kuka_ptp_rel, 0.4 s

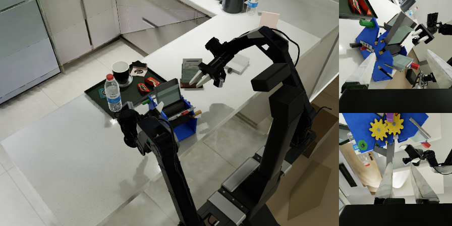R joints 7 128 -86 20 66 134, 420 -118 192, 7 94 -34, -95 17 27, 32. L joints -11 118 -48 -50 -52 -35, 417 125 202, 41 -88 -22, -45 -41 79, 98. Camera -235 649 1148, 48 -45 -75, -69 -73 0

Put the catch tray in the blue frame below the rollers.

R: PTP_REL {A1 -1.99, A2 -2.07, A3 -5.45, A4 22.26, A5 -9.53, A6 -16.74}
R: GRIP(33.2)
L: GRIP(99.0)
